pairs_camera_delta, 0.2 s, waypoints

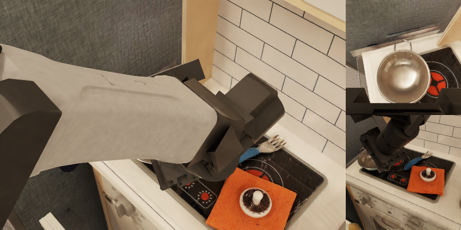R 2 77 642, -30 -3 95, 89 -36 27, 33. Camera 597, 0 -63 -78

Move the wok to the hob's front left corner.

position x=-9 y=+18 z=+10 rotation rx=-1.1 ry=-1.3 rz=+1.1 grip=-33
